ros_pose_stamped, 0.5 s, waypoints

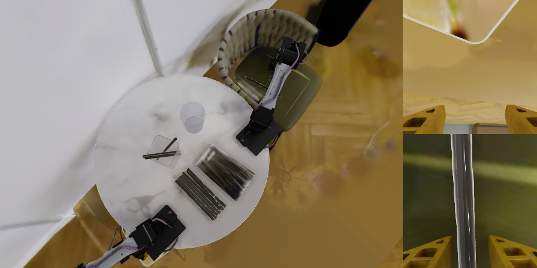R 176 -769 -239, 15 -36 -92, -93 -37 0, 30. L -44 468 -307, -47 -18 -87, 35 -94 1, 51. Camera -45 82 1112, 18 -17 -97, -70 -71 0
right_pose: {position: {x: 0.1761, y: -0.7686, z: -0.2391}, orientation: {x: 0.812, y: -0.548, z: 0.165, w: 0.112}}
right_gripper: {position: 0.0301}
left_pose: {position: {x: -0.0441, y: 0.4682, z: -0.3073}, orientation: {x: 0.951, y: 0.170, z: -0.255, w: 0.049}}
left_gripper: {position: 0.0514}

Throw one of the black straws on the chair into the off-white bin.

right_pose: {position: {x: 0.1777, y: -0.7698, z: -0.2472}, orientation: {x: 0.813, y: -0.544, z: 0.171, w: 0.113}}
right_gripper: {position: 0.0182}
left_pose: {position: {x: -0.0441, y: 0.4682, z: -0.3073}, orientation: {x: 0.951, y: 0.170, z: -0.254, w: 0.048}}
left_gripper: {position: 0.0517}
